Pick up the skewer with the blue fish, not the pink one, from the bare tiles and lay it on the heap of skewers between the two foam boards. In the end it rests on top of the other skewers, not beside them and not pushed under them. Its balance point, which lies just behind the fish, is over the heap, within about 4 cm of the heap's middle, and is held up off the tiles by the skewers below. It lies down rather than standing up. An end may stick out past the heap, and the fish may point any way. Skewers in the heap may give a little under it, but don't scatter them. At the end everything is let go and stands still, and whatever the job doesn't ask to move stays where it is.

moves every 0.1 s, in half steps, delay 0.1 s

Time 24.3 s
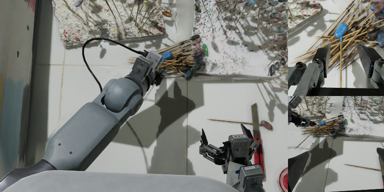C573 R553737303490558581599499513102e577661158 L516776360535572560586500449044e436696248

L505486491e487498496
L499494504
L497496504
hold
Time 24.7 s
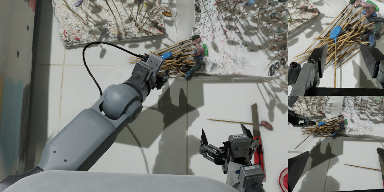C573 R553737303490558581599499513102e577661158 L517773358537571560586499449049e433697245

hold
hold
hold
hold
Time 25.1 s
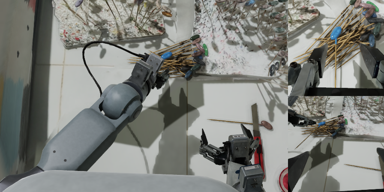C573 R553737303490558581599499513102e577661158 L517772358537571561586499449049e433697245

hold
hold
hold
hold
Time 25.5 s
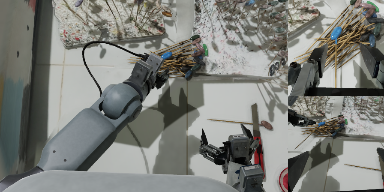C573 R553737303490558581599499513102e577661158 L517772358537571561586500449049e433697245

hold
hold
hold
hold
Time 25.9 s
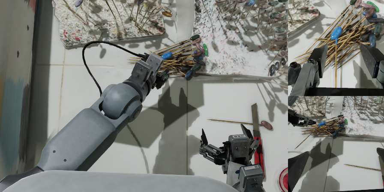C573 R553737303490558581599499513102e577661158 L517772358536571561586500449049e433697245

hold
hold
hold
hold
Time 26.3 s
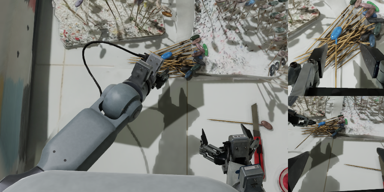C573 R553737303490558581599499513102e577661158 L517772358536571561586500449049e433697245

done
